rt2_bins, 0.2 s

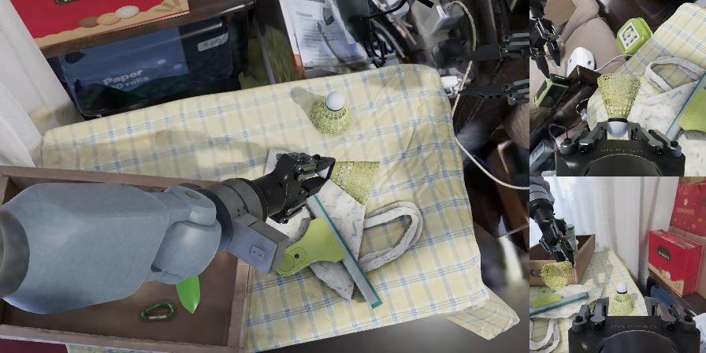R 537 -298 160, 23 90 -36, 97 -26 -3, 49. L 453 -81 132, 32 -70 -64, -60 38 -70, 27. Camera 172 68 1098, 29 -6 -96, -22 -98 0

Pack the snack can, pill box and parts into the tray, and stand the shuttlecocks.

0 128 128 128 128 128 128 132 137 132 128 138 106 110 215
